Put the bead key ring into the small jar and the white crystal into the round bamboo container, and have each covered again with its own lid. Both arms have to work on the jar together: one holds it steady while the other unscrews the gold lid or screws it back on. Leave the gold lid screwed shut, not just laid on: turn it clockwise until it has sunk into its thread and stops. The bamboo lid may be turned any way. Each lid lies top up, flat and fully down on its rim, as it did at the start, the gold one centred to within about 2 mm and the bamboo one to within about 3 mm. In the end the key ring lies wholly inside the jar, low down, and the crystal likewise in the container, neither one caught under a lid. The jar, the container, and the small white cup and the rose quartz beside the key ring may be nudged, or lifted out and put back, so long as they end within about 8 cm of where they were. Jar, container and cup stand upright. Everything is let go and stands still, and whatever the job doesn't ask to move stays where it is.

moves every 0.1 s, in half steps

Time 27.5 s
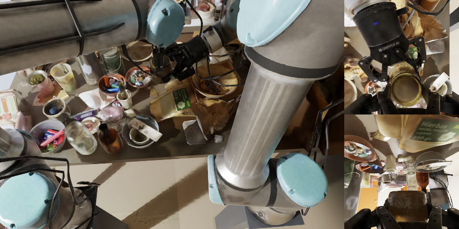C557 R479636376414535462541500409066 L482626378500600500509500400064

L500500497500400500490
L499500498500400500490
L499500498500400500490
L500498500500400500490
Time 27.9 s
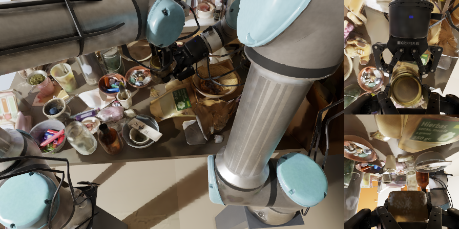C557 R479636376414535461541500409066 L482626378500600500549500413064

L500498500500400500490
L500498500500402500490
L500498500501414502490
L500500500501428502490
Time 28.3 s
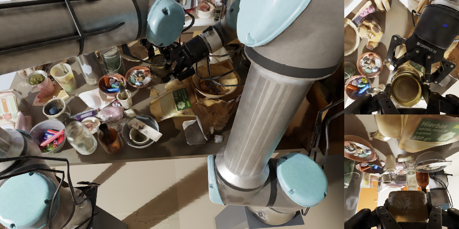C557 R479636376414535462541500409066 L482625378500600500579500439064

L500500500501450502490
L500500500500468500490
L500500500500482500490
L500500500500492500490
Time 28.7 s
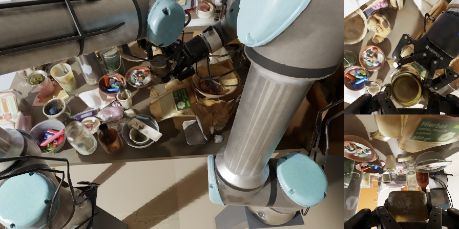C557 R479636376414535462541500409066 L482625378500600500588500453064

hold
hold
hold
L500490500
L500480500
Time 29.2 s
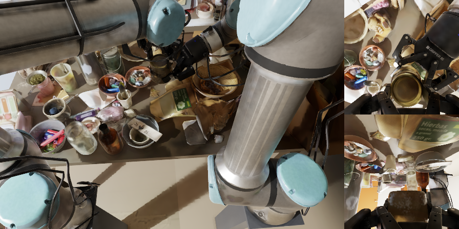C557 R479636376414535462541500409066 L482625378500600500589500454064

L500464494
L501448489500504500490
L510458455500518500490
L518474422500532500490
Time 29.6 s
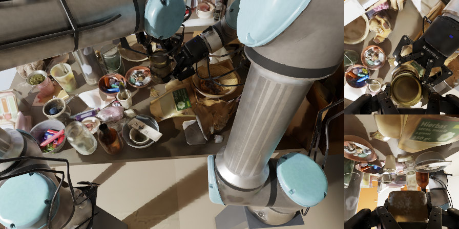C557 R479636376414535461541500409066 L483620376500600500588500452064

L529498376500552500490
L537520336500568500490
R507498502508496504490 L540560323500576500490
R513496503518492509490 L540594323500580500490
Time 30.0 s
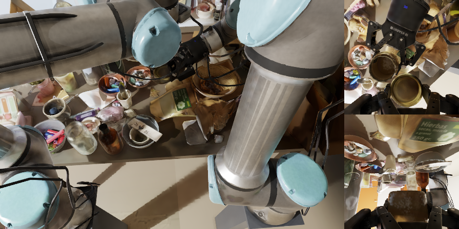C557 R479636376415535461542501409066 L487622359500600500573500431064

R522494505531486516490 L533640355500570500490
R532490510544482521490 L527674386500562500490
R537490510552480524490 L520700418500550500490
R542488512557478528490 L514716442500542500490
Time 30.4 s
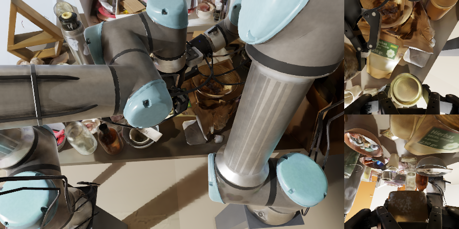C557 R482635377414534461547519414066 L491641344500600500552500415064

R543488511560476528490 L508724460500530500490
R543488511562476527490 L502724472500522500490
R540488511557478525490 L499696483498514501490
R535488510551480523490 L497668487498508501490
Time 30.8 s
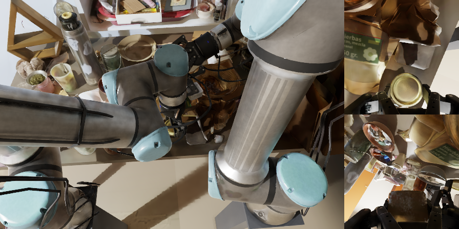C557 R487634378414534461551544426066 L492667341500600501543500410064

R525492508537486516490 L495624491
R518494506525490511490 L496590493
R511496504512494505490 L496556495
R505498503507498502490 L496534495
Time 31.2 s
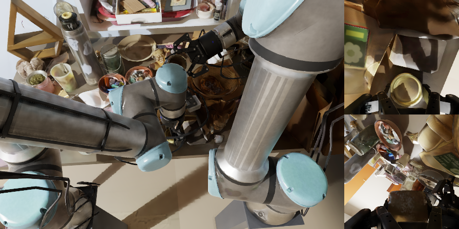C557 R489633378414534461552556435066 L492679340500600500542500409064

R504498502 L497518497500500500514
L497510497500500500511
L499506496500500500511
L499504496500500500511
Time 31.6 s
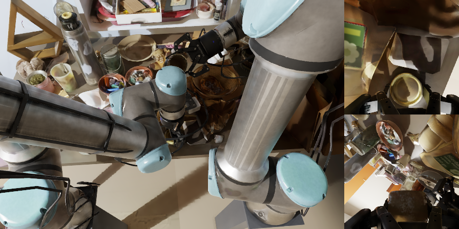C557 R490633379414534461552556436066 L492681340500600500542500409071

L499504496500500500508
L499502498
hold
hold
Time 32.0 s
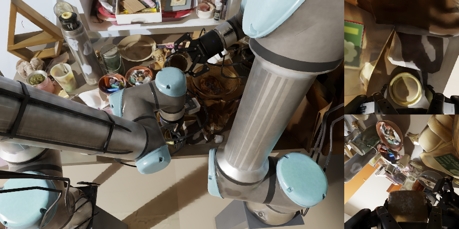C557 R490633379414534461552556436066 L492681340500600500542500409074

hold
L500478500
L500458500
L498410501
L498366504
L492326509500504500500
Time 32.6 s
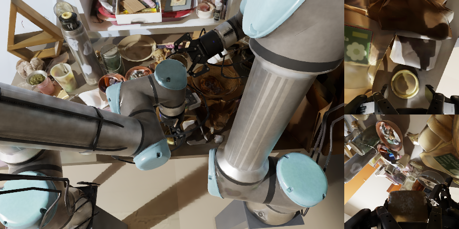C557 R490633379414534461552556436066 L492672340500600500542500409074

L486300512500508500500
L468308524500528500500
L452326533500546500500
L429366546500574500500
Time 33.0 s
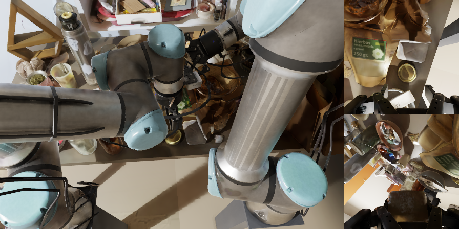C557 R490633379414534461552556436066 L489650342500600500532500405074

L413400558500594500500
L402428567500610500500
L396446572499620498500
L393462574499624498500
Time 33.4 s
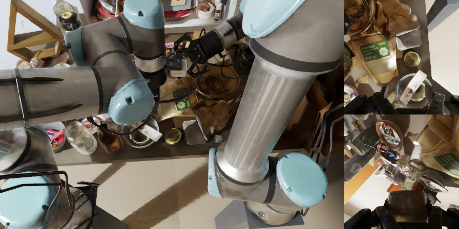C557 R490633379414534461552556436066 L478640350500600500490500401074

L391474576499626498500
L391488578500628500500
L393500581500628500500
L393516584500628500500
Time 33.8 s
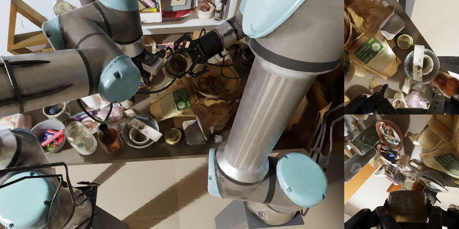C557 R490633379414534461552556436066 L465639359500600500440500420074

L396530587500628500500
L399542588500624500500
L400548586500622500500
L415572573500604500500
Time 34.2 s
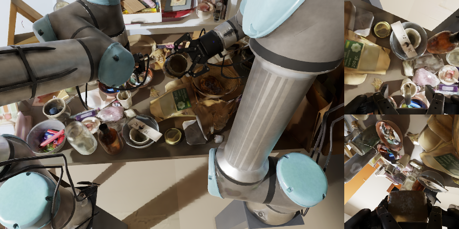C557 R490633379414534461552556436066 L453643370500600500408500461074

L428594560500588500500
L449602542500560500500
L467602525500538500500
L480576514500520500500
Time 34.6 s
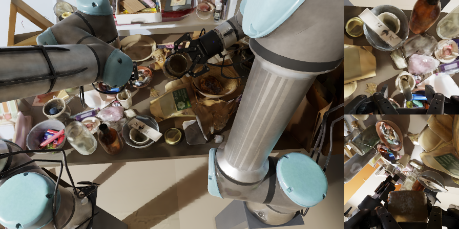C557 R490633379414534461552556436066 L446654375500600500401500489074

L490550506500510500500
L494526502
L497512503
L498506501
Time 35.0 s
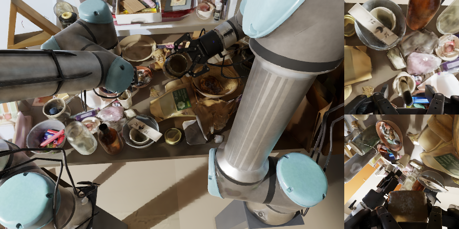C557 R490633379414534461552556436066 L445659376500600500400500492074

hold
hold
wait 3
L501510502
L504522505
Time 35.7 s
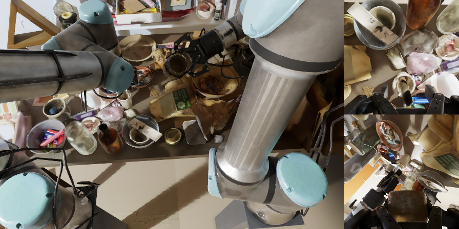C557 R490633379414534461552556436066 L445660376500600500400500492074

L505542506
L506558508
L505560506
L503556503
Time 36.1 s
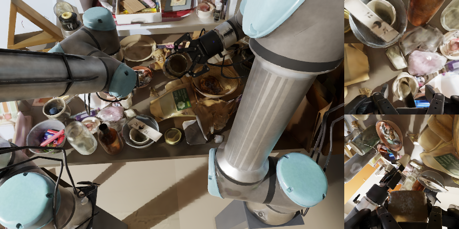C557 R490633379414534461552556436066 L445666377500600500400500492074

L503540500
L502526499
L502514499
L502506499
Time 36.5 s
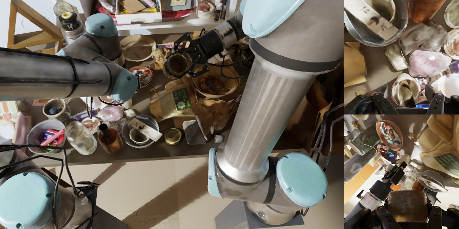C557 R490633379414534461552556436066 L445669377500600500400500492074

L501504502500500500460
L501502502500500500460
L501502502500500500460
L500500500
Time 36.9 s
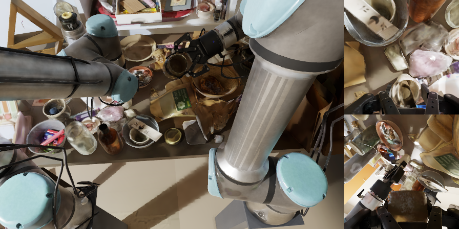C557 R490633379414534461552556436066 L446670377500600500400500492058

L500500500500500500460
L502500499500500500460
L502500499500500500460
L504490499499500498460
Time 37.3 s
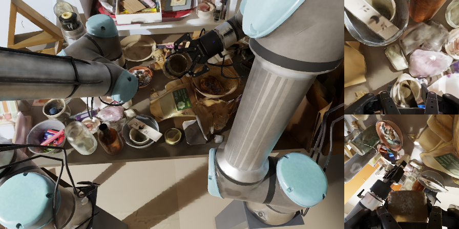C557 R490633379414534461552556436066 L446670377500600500400500492057

L508480501
L537478503
L563480507
L579486510
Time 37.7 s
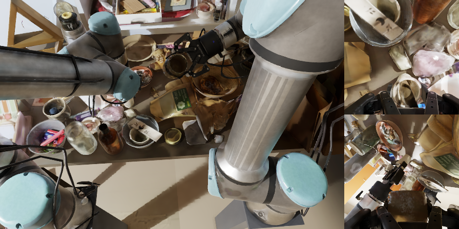C557 R490633379414534461552556436066 L449668377500600500400500492057

L587494511
L569506508
L548516504
L528514502
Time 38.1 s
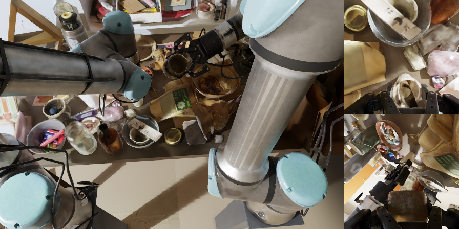C557 R490633379414534461552556436066 L457669378500600499400500492057

L515510503
L508506501500500500514
L504502502500500500510
L504500502500500500510
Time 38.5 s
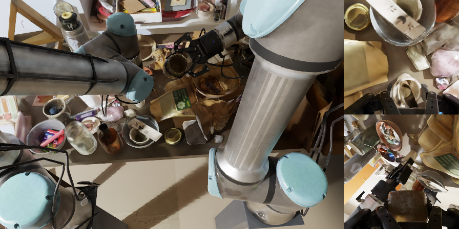C557 R490633379414534461552556436066 L459670378500600499400500492058

L501500502500500500510
L501500502500500500507
hold
hold
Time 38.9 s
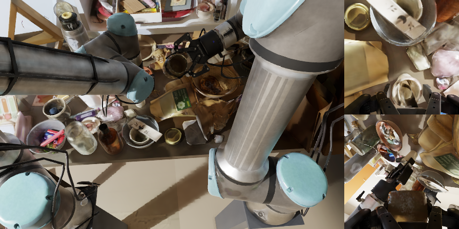C557 R490633379414534461552556436066 L459670379500600499400500492066

hold
L500480500
L499464498
L490440498
L485420497
L452430493
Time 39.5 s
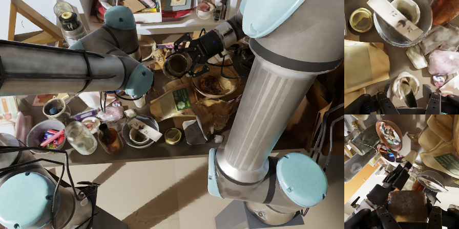C557 R490633379414534461552556436066 L458664379500600500400500492066

L420444489
L385466484500496500473
L358482480500496500473
L367512481500496500473
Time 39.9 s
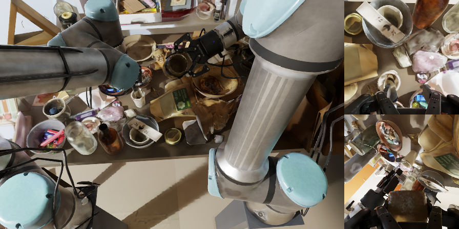C557 R490633379414534461552556436066 L447659377500600500400500491059

L382536484
L419554487500498500487
L450564493
L472554495
